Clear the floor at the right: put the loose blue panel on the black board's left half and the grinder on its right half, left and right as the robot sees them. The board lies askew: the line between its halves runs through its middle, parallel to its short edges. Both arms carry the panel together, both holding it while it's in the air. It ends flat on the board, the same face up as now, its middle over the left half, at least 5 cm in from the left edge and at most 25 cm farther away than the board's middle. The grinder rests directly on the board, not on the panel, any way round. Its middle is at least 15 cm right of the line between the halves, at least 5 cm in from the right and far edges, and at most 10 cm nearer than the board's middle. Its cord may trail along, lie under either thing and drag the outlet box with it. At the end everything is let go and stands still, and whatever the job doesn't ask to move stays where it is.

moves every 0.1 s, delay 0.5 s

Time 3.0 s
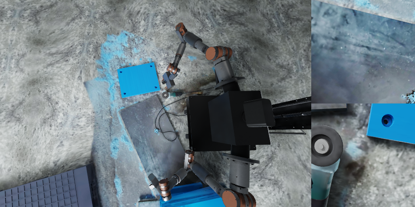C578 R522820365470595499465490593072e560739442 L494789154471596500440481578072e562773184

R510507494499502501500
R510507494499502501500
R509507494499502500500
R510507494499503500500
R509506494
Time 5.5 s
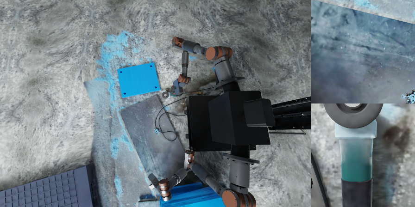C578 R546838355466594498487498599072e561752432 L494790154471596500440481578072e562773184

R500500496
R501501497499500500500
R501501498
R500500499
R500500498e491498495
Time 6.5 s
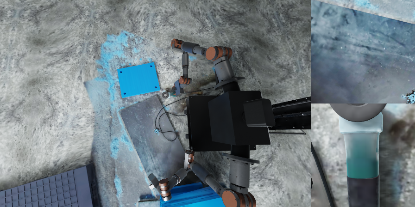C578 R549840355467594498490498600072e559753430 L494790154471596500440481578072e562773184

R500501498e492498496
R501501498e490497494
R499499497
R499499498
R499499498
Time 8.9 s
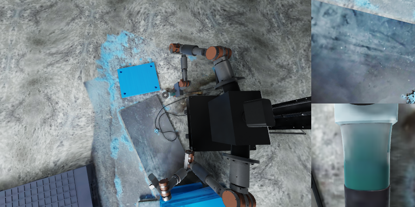C578 R549854353465594496488499599072e556755425 L494790154471596500440481578072e562773184

R496512499
R496510499
R497509499
R497508500
R497507500
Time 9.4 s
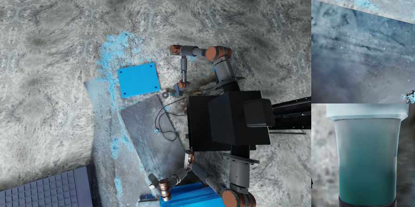C578 R548861353466594496487499599072e557757423 L494790154471596500440481578072e562773184

R498507500
R498506499
R498506499
R498505499
R499505500
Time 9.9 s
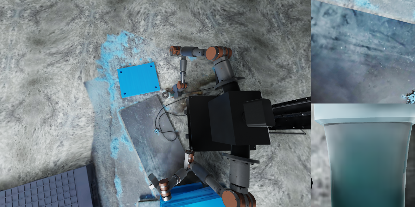C578 R546866353466594496487499599072e557759422 L494790154471596500440481578072e562773184

R499504500
R499504500
R499504500
R499503500
R499502499
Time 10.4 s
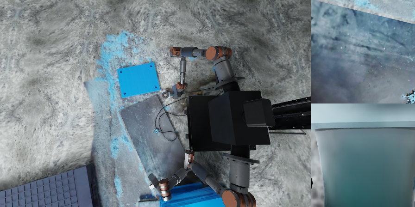C578 R546868352466594496487499599072e558760421 L494790154471596500440481578072e562773184

R499502499
R499502500
R499502500
R499502500
R499502500
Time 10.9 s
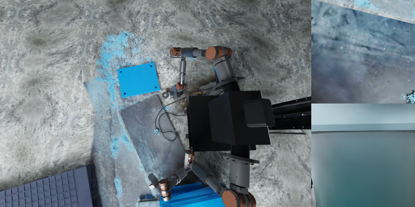C578 R545870352466594496487499599072e558760420 L494790154471596500440481578072e562773184

R499502500
R500502499
R500503499
R499503500
R499502500
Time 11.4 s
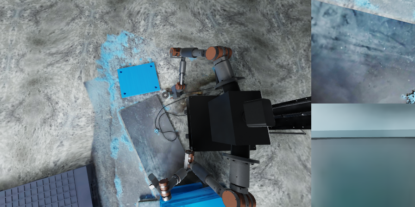C578 R544872352466594496487499599072e558761419 L494790154471596500440481578072e562773184

R499501500
R500501500
hold
hold
hold
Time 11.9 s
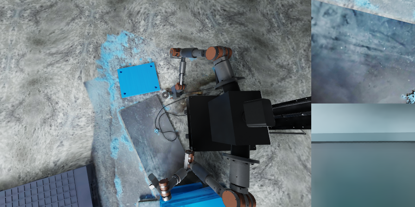C578 R544873352466594496487499599072e558761419 L494790154471596500440481578072e562773184

R500500500500499500460
R500500500500499500460
R499500500500500500460
R500500500500500500460
R500500500500500500460
hold
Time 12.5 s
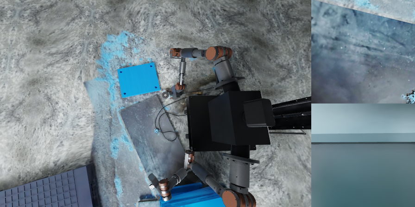C578 R544873352466594496487499599056e558761419 L494790154471596500440481578072e562773184

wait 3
R500498500
R500497500
R500494500
R500489500
R500487500
R499486499
R499486499
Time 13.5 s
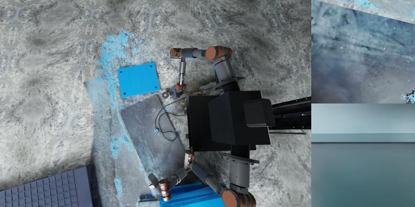C578 R544873352466594496487499599056e558761419 L494790154471596500440481578072e562773184

R499486500
R499491500
R499492502
R499490506
R498488508
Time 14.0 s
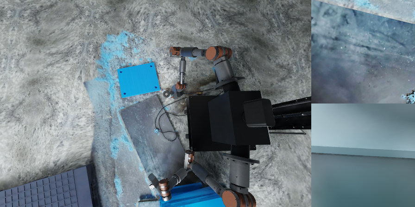C578 R545867352466594496487499599056e557759421 L494790154471596500440481578072e562773184

R498488508
R498489507
R498489507
R498491506
R497494508500502500490
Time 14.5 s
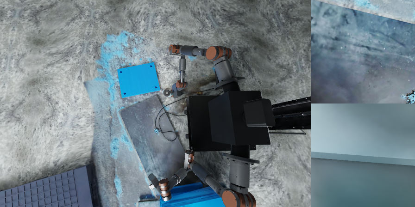C578 R545862354467594496487499599056e556756424 L494790154471596500440481578072e562773184

R497495511500504500490
R497495513500505500490e506495510
R496495513500505500490
R497496513500505500490
R497496513500505500490
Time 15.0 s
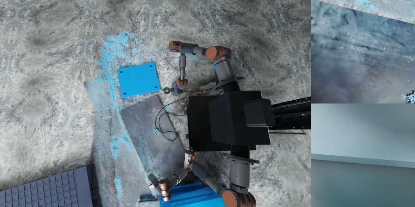C578 R544857358467594496487499599056e555751428 L494790154471596500440481578072e562773184

R497496510500503500490
R497498510500503500490
R496499512500504500490
R496499513500504500490
R497499514500504500490
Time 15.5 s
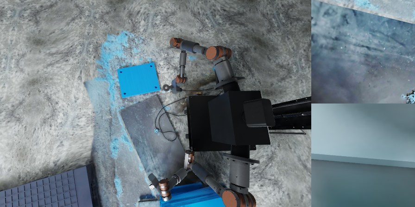C578 R542854366467594500497499600056e557748433 L494790154471596500440481578072e562773184

R496499514500505501490
R496499514500505501490
R496499513500504500490
R497499510
R497499510500503500490
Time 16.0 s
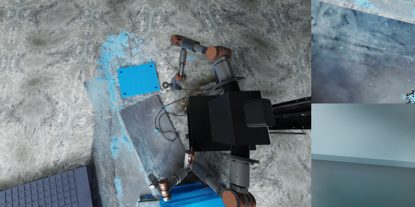C578 R541853372467594502503499600056e558744436 L494790154471596500440481578072e562773184

R497499512500504500490
R496499513500504500490
R496499514500505500490
R496499514500505500490
R496499513500504500490
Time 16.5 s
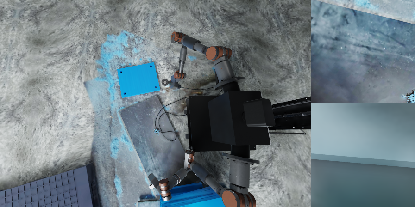C578 R539853378467594504510499599056e559741440 L494790154471596500440481578072e562773184

R496499514500504501490
R497499511500503501490
R498499510500503500490
R496499512500504500490
R496499514500504500490
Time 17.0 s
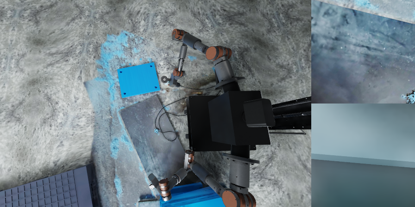C578 R537853386467594507518499598056e560737443 L494790154471596500440481578072e562773184

R496499514500505500490
R496499513500505500490
R496499513500504500490
R496499514500504500490
R497499511500503500490
